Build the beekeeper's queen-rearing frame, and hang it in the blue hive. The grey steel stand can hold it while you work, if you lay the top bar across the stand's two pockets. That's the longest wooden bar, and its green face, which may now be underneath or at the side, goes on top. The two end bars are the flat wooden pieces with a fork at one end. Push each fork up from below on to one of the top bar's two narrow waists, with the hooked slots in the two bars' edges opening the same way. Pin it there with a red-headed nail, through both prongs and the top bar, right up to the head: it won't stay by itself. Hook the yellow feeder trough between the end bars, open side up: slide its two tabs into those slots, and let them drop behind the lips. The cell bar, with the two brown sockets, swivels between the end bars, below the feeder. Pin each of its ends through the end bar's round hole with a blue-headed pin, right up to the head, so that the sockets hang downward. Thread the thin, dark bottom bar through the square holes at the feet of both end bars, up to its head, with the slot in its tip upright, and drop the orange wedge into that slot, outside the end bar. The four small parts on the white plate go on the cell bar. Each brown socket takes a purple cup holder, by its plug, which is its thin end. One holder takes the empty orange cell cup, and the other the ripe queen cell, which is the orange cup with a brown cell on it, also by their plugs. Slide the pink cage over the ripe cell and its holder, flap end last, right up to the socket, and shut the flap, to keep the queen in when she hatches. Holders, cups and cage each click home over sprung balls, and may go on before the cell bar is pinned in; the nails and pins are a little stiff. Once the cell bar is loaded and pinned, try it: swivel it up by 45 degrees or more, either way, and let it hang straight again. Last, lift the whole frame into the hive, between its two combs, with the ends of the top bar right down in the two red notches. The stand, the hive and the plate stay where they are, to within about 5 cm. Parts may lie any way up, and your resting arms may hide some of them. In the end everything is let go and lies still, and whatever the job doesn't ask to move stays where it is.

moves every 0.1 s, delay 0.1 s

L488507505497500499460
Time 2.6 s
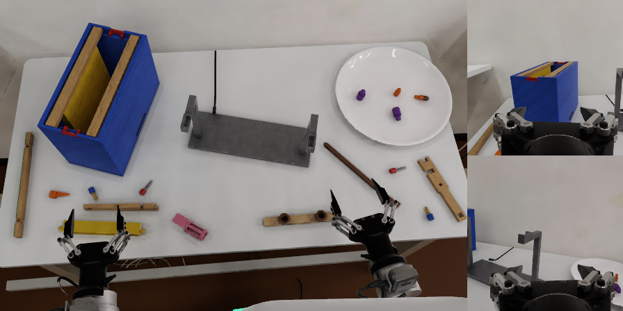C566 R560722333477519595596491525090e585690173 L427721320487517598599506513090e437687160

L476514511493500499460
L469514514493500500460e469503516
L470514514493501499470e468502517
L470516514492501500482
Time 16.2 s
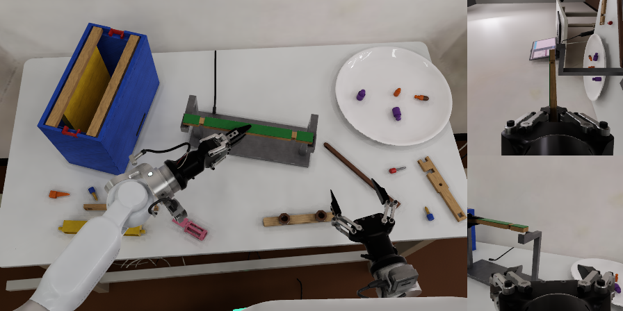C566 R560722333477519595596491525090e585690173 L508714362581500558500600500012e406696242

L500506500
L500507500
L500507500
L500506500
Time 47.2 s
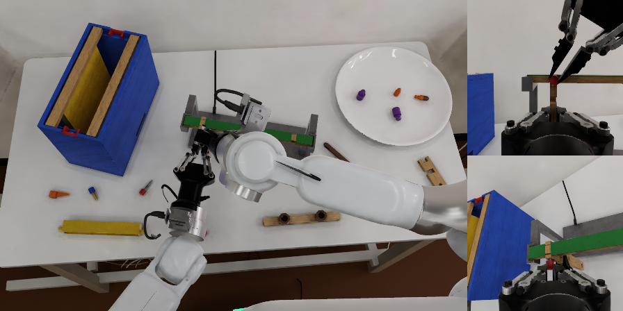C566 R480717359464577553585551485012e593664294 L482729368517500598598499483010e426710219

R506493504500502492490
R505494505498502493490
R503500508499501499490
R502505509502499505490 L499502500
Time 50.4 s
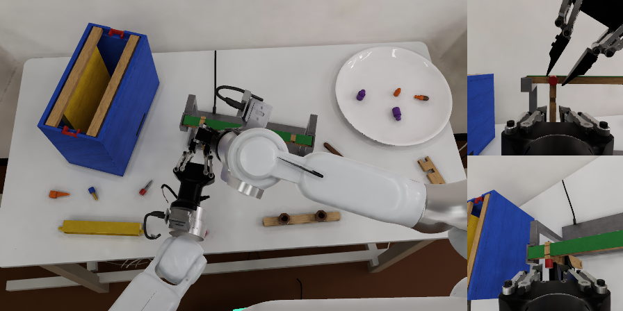C566 R481715358463577552584552485025e595663293 L481729367517499599599499483022e426710218

R531482490501499496523 L499501497
R531488494501499496516 L498500497
R532491497501499495500 L499500497
R537494497501498494500 L499500498
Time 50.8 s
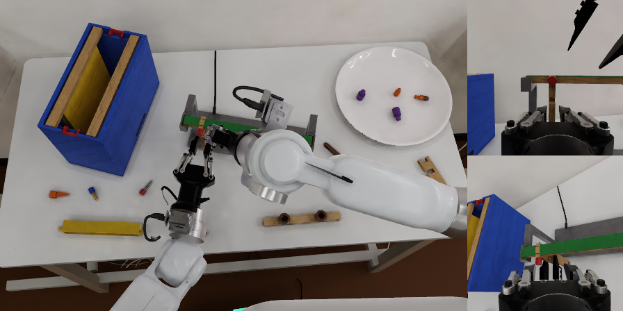C566 R491708354465578552587548488048e603658290 L481729366517499598598499483022e425709218

R540493498501498494500 L499501498
R528496500501500496500 L499501498
R527496500501500496500 L498501498
R532496497501498494500 L498500498e494498502
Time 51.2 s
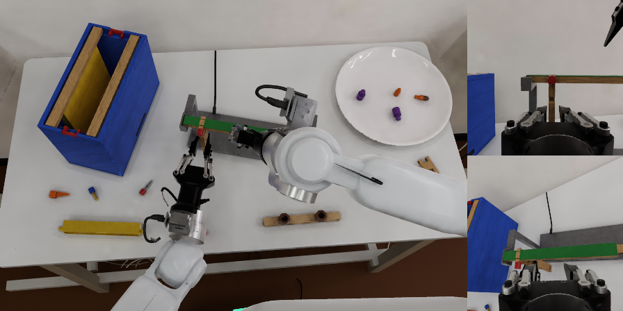C566 R503707353469580552590542491048e612654286 L481729366517500599598499483022e425709217

R541495498501498493500 L499500497e494498502
R527496499500499496500
R528498500500499496500 L500499499
R533499499500496495500 L498499499
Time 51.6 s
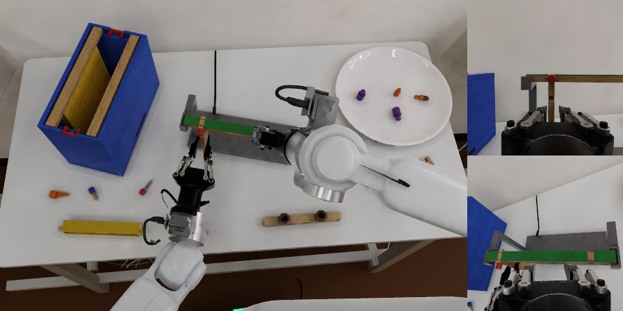C566 R514706352473581551594535494048e619649281 L481729365517500598598499483022e424709217

R541500499500497494500 L498500498
R528499500500499496500 L498500498
R526501500500498496500 L498501498
R531504500499495495500 L499500498
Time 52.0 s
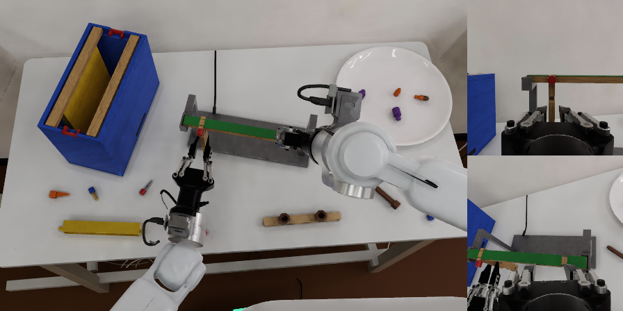C566 R526706352476583550596529499048e625646274 L481729364517499598598499483022e423709217

R541505501499495494500e517494476 L499500498
R529503502500498497500e511498483 L499500498
R528506502499498497500 L498501498
R532509500498495496500 L498501498
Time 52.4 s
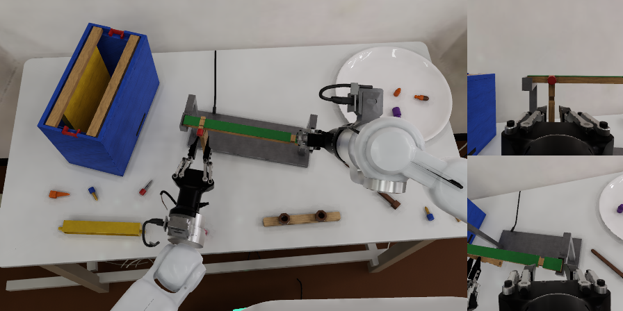C566 R537707352477585547597523506048e630643268 L481729364517499598598499483022e423709216

R541509503498495495500 L499500497
R529506502498498496500 L499500498
R528507503498498496500 L499501498
R531510501498494496500 L498501498
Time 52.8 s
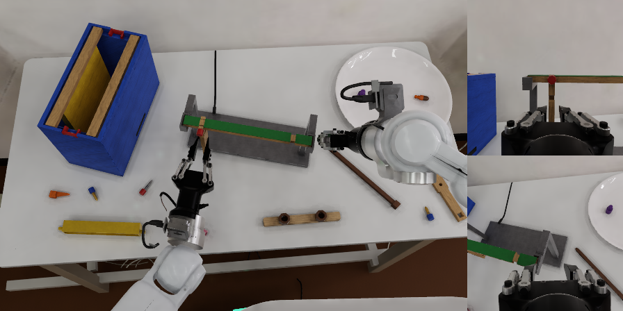C566 R548710352478588543598518513048e634640262 L481729363517499599598499483022e423708216

R540513503497495495500e508484487 L498501497
R528509502498498497500e505484493 L499500498
R527507503499498497500
R531510502498496496500 L499500498
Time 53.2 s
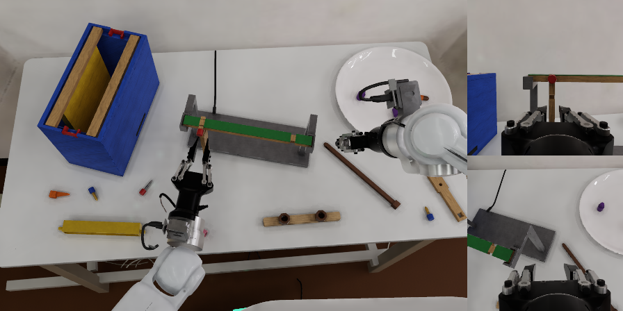C566 R559715352478590537597515521048e636633260 L481729362517500599598499483022e423708215

R542512503497496494500e500449504 L499500497
R530503505499497496500e498463504 L499500498
R529503507499498496500 L499500498
R528510504497497496500 L499500498
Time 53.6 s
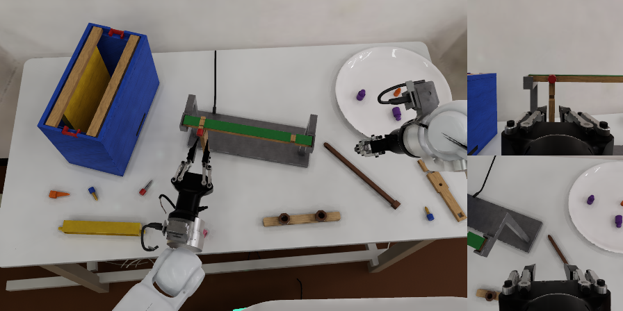C566 R570720353481592533596511525048e636620260 L481729362517499598598499483022e422708215

R536515502496497495500 L499500498
R524507503498498496500
R524508503498498496500 L499500498
R526515500496497497500e491483512 L499501497
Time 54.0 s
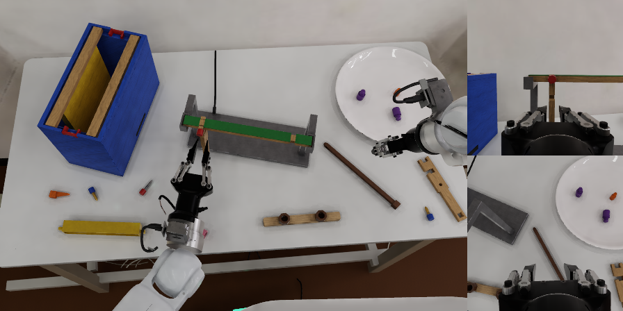C566 R580725353484595528596508528048e634613263 L481729361517499598598499483022e422708214

R535519500495498496500 L499501497
R523510502498499496500
R521511501498499497500 L499500498
R525516499496498497500e489490516 L499500498
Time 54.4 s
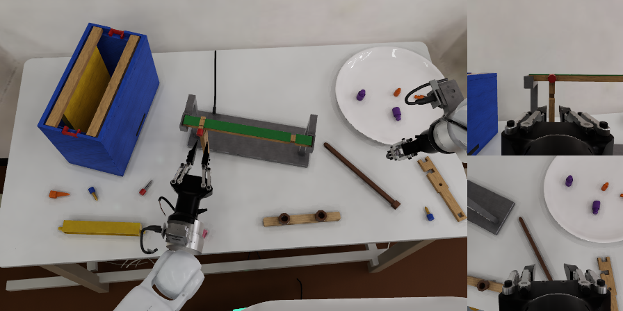C566 R590730353486596523595506530048e631609267 L480729360517500599598499483022e422708214

R535521498494498496500e486490520 L499500498
R523512500497498496500
R522512501497499496500 L499500498
R526518498495498497500e486496520 L499500497
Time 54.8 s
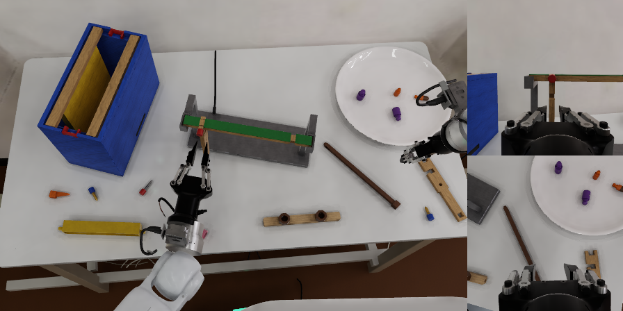C566 R600737353489598516594505533048e627606273 L480729360517499598598499483022e422708213

R534522498495498496500e482496524 L499500497
R524514499497498496500
R522514498497498496500 L499500498
R526518498495498497500e483504521 L499500498
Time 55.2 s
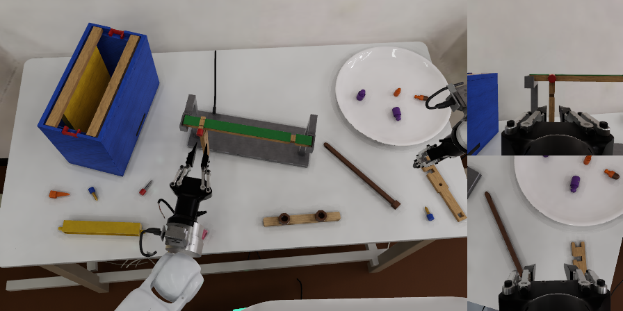C566 R610743352493599511594503534048e623606279 L480729359517499599598499483022e421707213

R531520498495498496500e480505525 L499500498
R523513499497498496500
R517511499497498497500 L499500498
R516512499497498498500e484505517 L499500498
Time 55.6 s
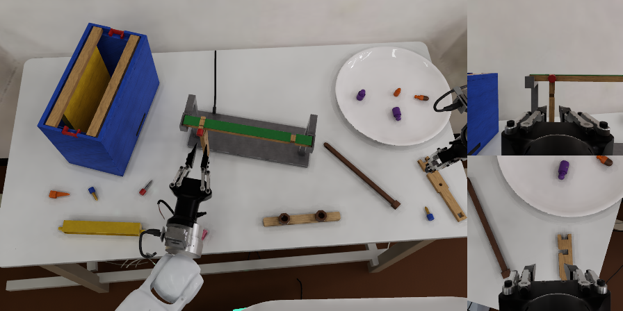C566 R619748352496600506593502536048e617608285 L480729358517499598598499483022e421707212

R516511499497499498500e482504518
R515509498497498497500 L499500499
R511507500499498498500
R508506499499499498500
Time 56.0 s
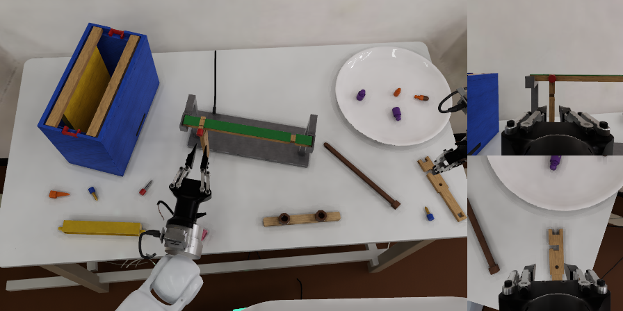C566 R625752352498600503593501537048e612610291 L480729358517499598598499483022e421707212

R507506498e487502512 L500500499
R507505499498499499500e484502513
R509505498498498498500
R508505500
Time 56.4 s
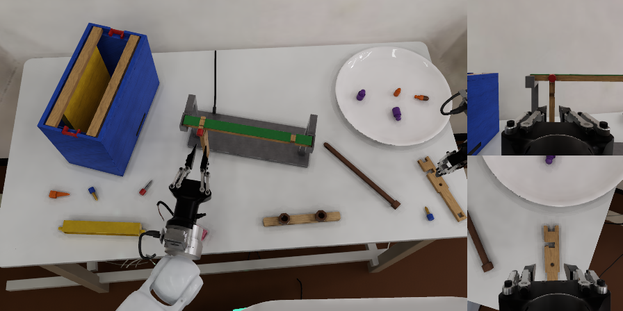C566 R627754352499600501593501538048e609611293 L480729358517499599598499483022e421707212

R505504498
R502502499e492501506
Re492500506
hold
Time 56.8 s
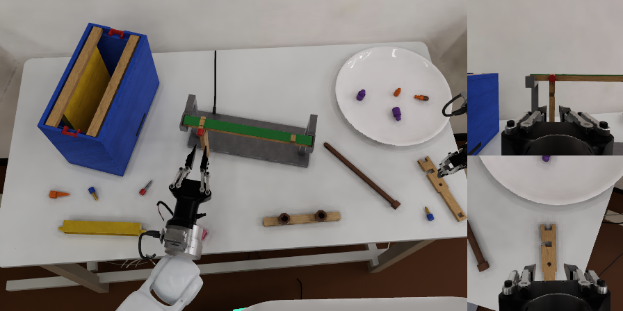C566 R629755351499600501592500538048e607612295 L480729358517499599598499483022e421707212

hold
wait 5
R500509501499500499500
R499518502
R497522500
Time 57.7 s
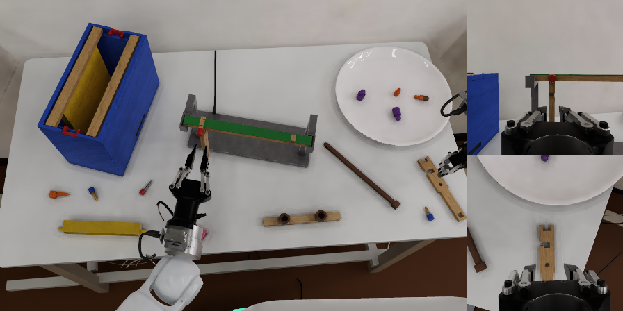C566 R629757352500600501592499539048e606614296 L480729358517499599598499483022e421707212

R498520499
R499515500
R499513500
R499511500
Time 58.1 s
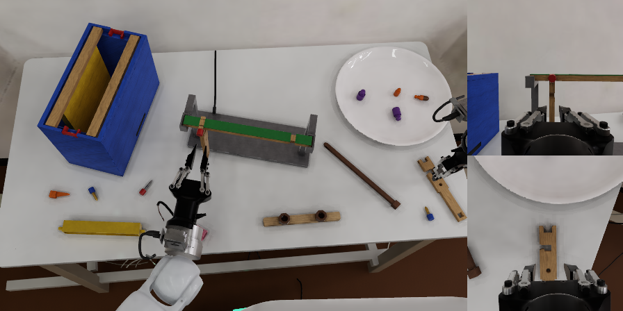C566 R629763352501600500592499539048e604620298 L480729358517499599598499483022e421707212

R499510500e493509505
R499506500e493506505
R501506498
R500507499
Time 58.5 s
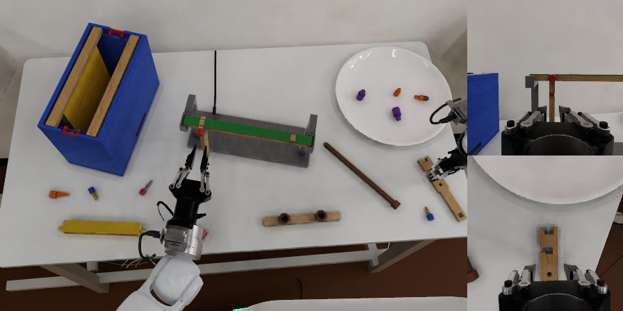C566 R628766353500600500592500539048e602623299 L480729358517499599598499483022e421707212

R500509499
R499506499
R499503499
hold
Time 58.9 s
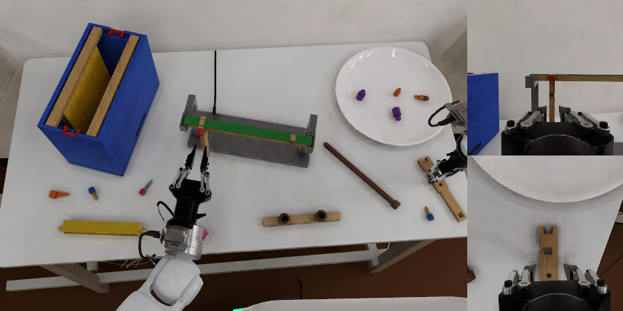C566 R629768352501600500592499539048e602625299 L480729358517499599598499483022e421707212

hold
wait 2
R499501500500499500460
R500501500500499500460
R500500500499500500464
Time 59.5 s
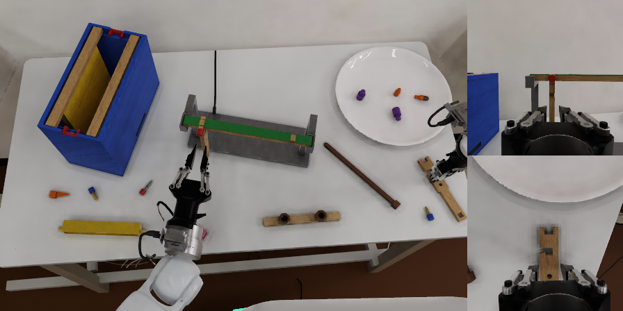C566 R628769353500600500592500539033e602625299 L480729358517499599598499483022e421707212

R500500499499500500472
R500500500500500500472
R500500500500500500472
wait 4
R500485499 L494504497497501501509
R499470499501499500490 L489508495494502502509
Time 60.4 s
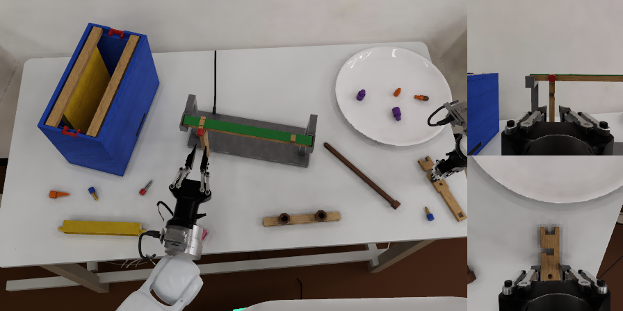C566 R628768352500600499592500539029e602624299 L480729357518500598598499482023e420707211

R500475503 L491505497496502502507
R489480501505498505490 L493502498497502502500
R477481495507496509490 L491505497495502502500
R481481493506497508490 L490505497496502502500
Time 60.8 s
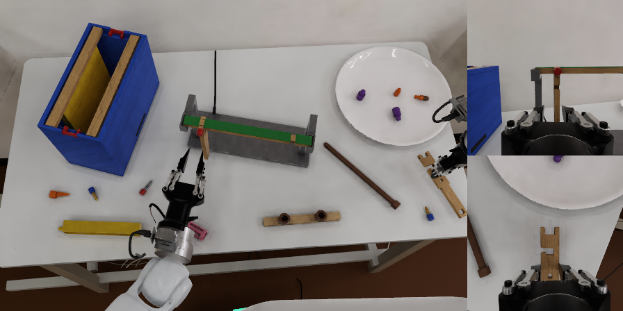C566 R624759352496600503590503543029e605615297 L476732356520508598598501480031e415704210

R479481494507496509490e524480477 L492504497496502501500
R473481494508495511490e528483472 L490507497494502502500
R477485495507497510490 L491504498496502502500
R477484495507497510490 L491503497496502502500
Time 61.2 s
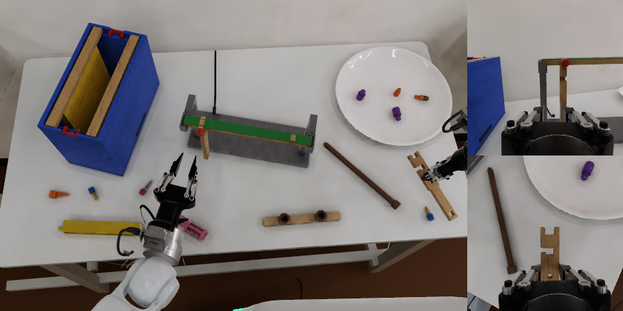C566 R614753349482598512586510550029e613606289 L472734354523515596597502477031e410701209

R471482493508495511490 L490507496494502502500
R477485493507497509490 L491504497496502501500
R477485493507497510490e520497475 L492504497496502501500
R473483493508495511490e522500473 L490507496495503502500
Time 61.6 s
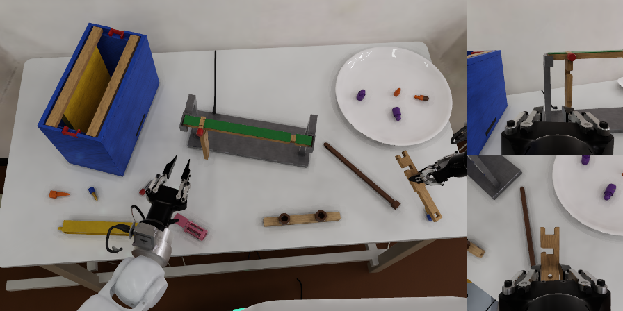C566 R604747346468593519581516557029e620603281 L469737353525522594596502474031e405698208

R477485495507497510490 L491504498496502502500
R476485495507497510490 L490504498496502502500
R472482494508495511490 L491506496495502502500
R476486494507496509490 L490505497495501502500
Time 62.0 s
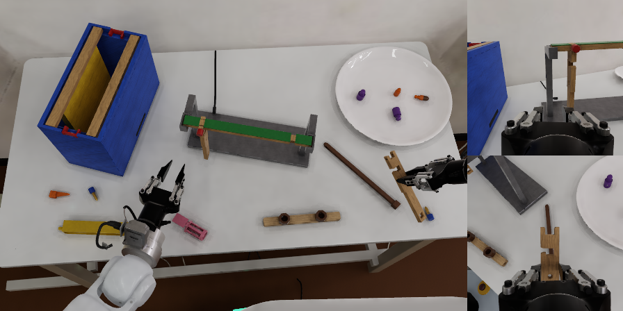C566 R593741343453584525574522564029e626603273 L465739351528529592595503470031e401695208

R476486496507496509490 L493504497495502501500
R471484495508495511490 L491505497495503502500
R475487496506496510490e511510485 L490505498496502502500
R474489495506496509490e510513487 L491504497496502502500
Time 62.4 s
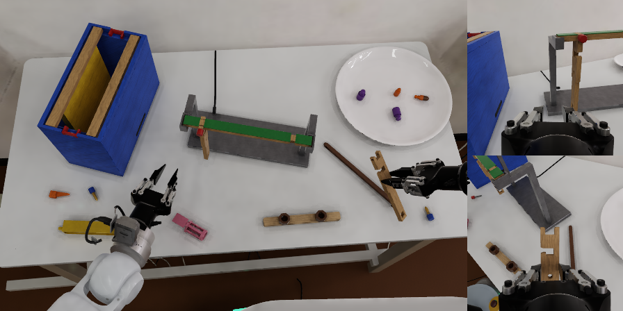C566 R582735341440574529565525572029e630605268 L461742349529537588594503467031e397691208

R469487496507495511490 L491506496495502502500
R471490494505495510490 L490505497496502502500
R472492496505495509490 L491505497496502502500
R468490497507495510490 L490506497495502502500
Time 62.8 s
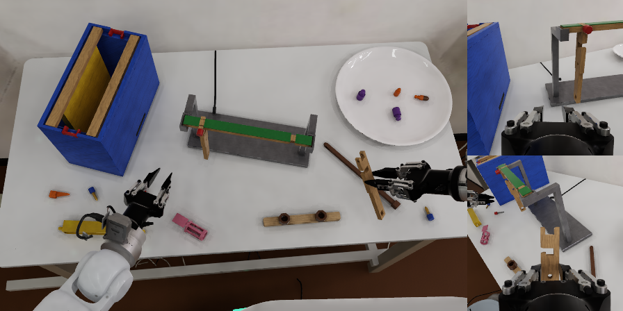C566 R571730339428562530556527579029e632609266 L458744348531543585593503464031e393688208

R469492496506495510490e502515501 L491504498495502501500
R469493495505495510490e501517503 L491503498496502502500
R468492497506495510490 L491503498496502502500e495495500
R469493497505495509490 L492504498496502501500
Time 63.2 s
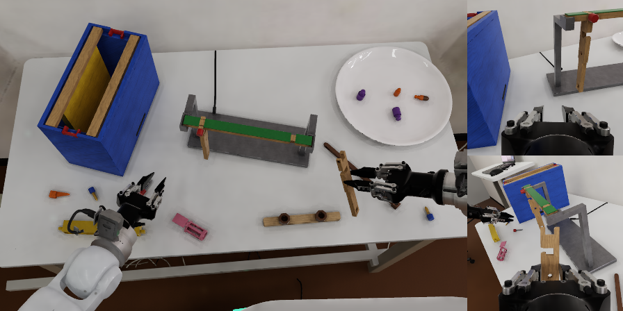C566 R558726337417548529545526585029e632615267 L454747346532550581592503461031e390684209

R467495498506494509490 L490505498495502502500
R465497500507494510490e495527512 L488507496494502502500
R469501499505494508490e497528507 L489504499496502502500
R471507501507495509490 L489505499496502502500
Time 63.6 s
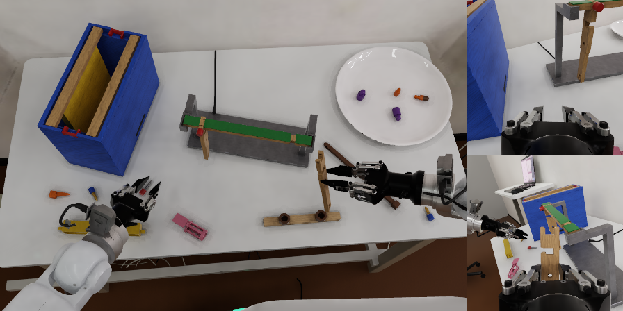C566 R544723337409533526534524591029e630622272 L451749344534556576591502458031e388682210

R468511504510495510490 L489507497495502502500
R471515502507496507490 L489506498496501502500
R472519503507496506490e488543507 L490505499496502502500
R473521508509496507490e488555500 L489506498495502502500
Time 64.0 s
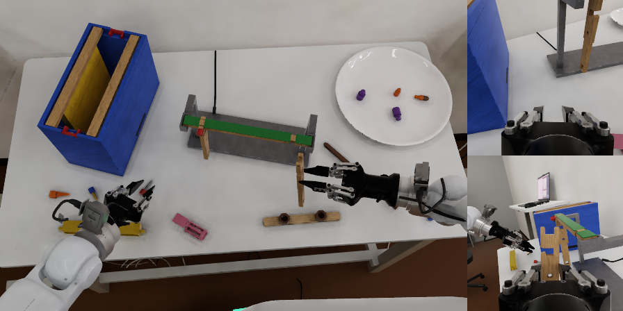C566 R533726338404519523526516595029e625636278 L448752342534562571589502455031e385679211

R475523509509498508490 L488505499495501502500
R481526514508498507490 L489506497495502502500
R487525520509498507490 L488506498495502502500
R492522522508499506490e469563489 L489506498495502502500
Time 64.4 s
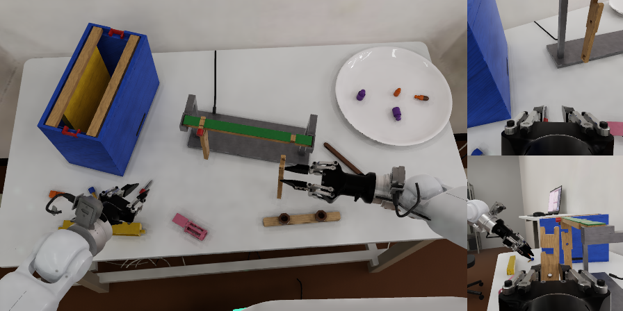C566 R524733343402506518519505598029e619657277 L444754341535567565588501452031e383676213

R501514519503501504490 L493505498496501501500e493490509
R509506517 L493504499497501501500e493490508
R512501516 L494503499
R510500514e492512497 L495503500498500501500
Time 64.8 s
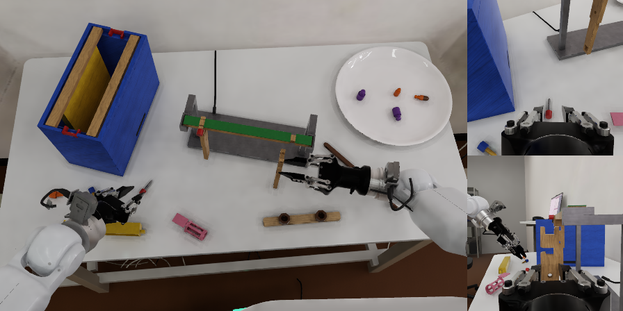C566 R526738349402501518518501598029e610672275 L441756340535571561587500450031e381673215

R507500511e492513496 L497503499
R506499510 L497501500499501500500
R505500507 L497502500e495491507
R505500506 L496501501499500501500e495491508
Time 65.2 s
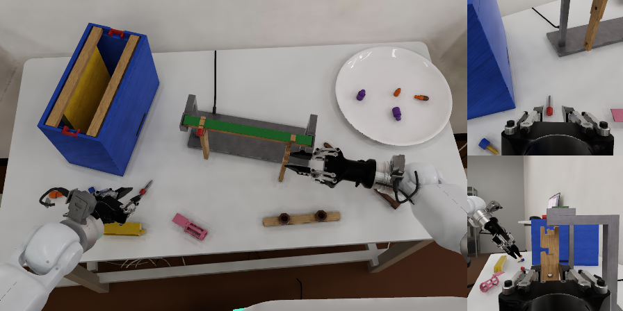C566 R528738353402501518518501598029e608675274 L440757339535572559586499449031e380672216

R505499507 L496502500
R505499508e492508499 L498501500
R503498506e494509497
R501499504
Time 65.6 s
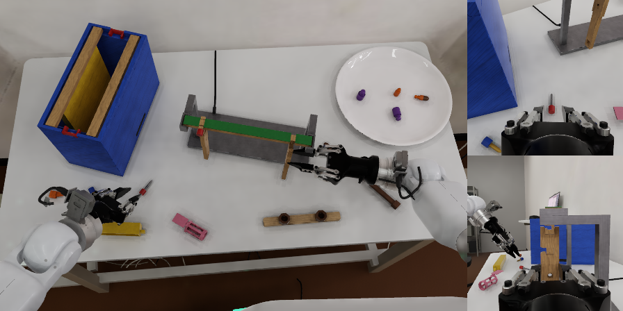C566 R530738355402501518518501598029e606677275 L439757339534573559586500449031e379670218

Le498496504
Le498496504
hold
hold
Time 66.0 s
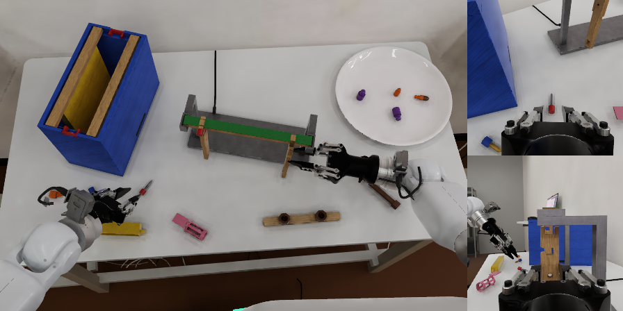C566 R530738356402501518518501598029e605678274 L439757339535573559586500449031e378669218

hold
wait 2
L500500500495501503500
L501499501491501505500
L504494505491501505500
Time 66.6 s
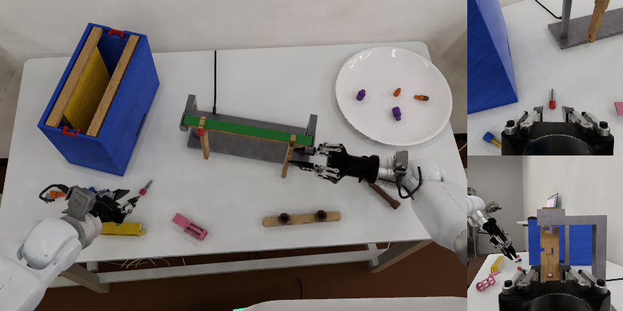C566 R530738356402501519519501598029e605678274 L438758339532578554586500449031e378669220

L507495503491501505500e500496526
L506496503495501503500e498493519
L502497502
hold
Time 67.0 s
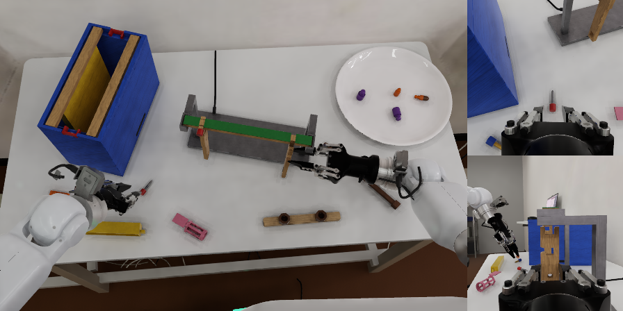C566 R530738356402501519519501598029e605678274 L439757340528584546586499449031e378669228

hold
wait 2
L502510500
L503518502
L503519501
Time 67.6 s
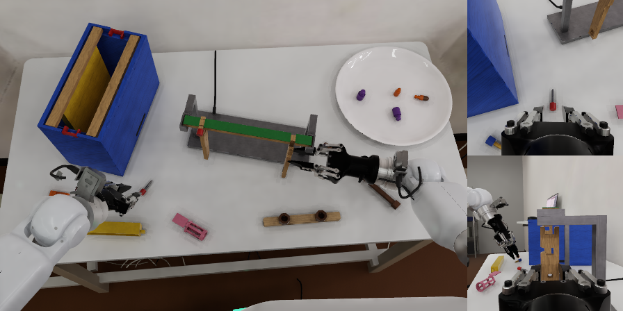C566 R530738356402501519519501598029e605678274 L439759340528584546586500448031e379669228

L501515503e500497510
L502512504501500499500e498494512
L500511503
L499510502
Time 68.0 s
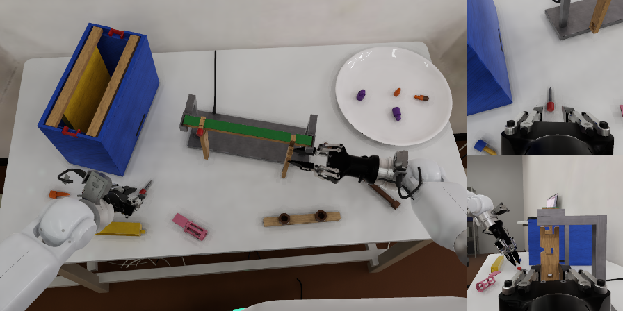C566 R530738356402501519519501598029e605678274 L441765341529584546585499448031e379670231

L500505503
L502504503e499496509
L503505504e499495511
L500507504
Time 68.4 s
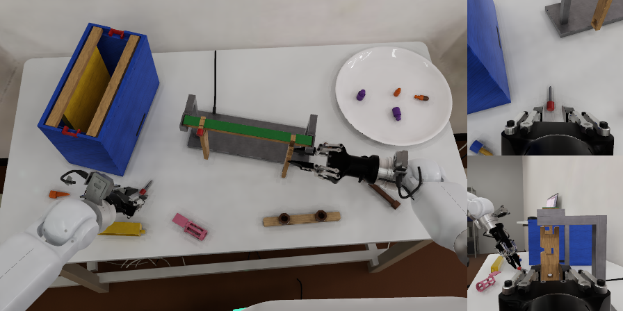C566 R530738356402501519519501598029e605678274 L441767342529584546585499448031e380670234

L500507504
L502504503
L502501502e500498504
Le499497503
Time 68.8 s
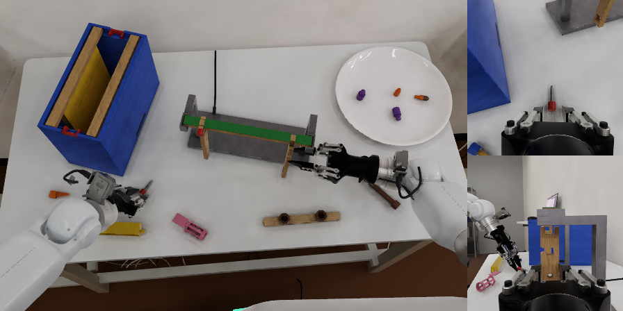C566 R530738356402501519519501598029e605678274 L441769343529584546586499448031e380670235

hold
hold
hold
hold
L499499500500500500469
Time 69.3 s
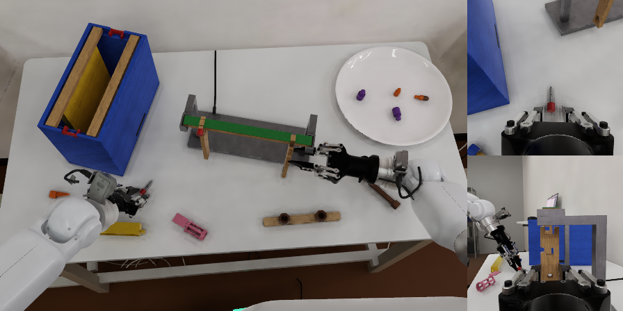C566 R530738356402501519519501598029e605678274 L442769343529584546585499448031e380669236

L499499500500500500469
L500499500500500500481
L501500500500500500489
L501500500500500500489
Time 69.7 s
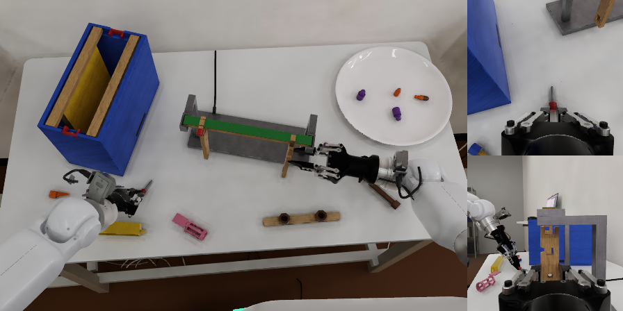C566 R530738356402501519519501598029e605678274 L441769343528584546586500448012e380669236

L501500500500500500489
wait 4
L501486500
L502471500
L517463502501498498490
L533466500501496497490
L542474496501497496490e502500509
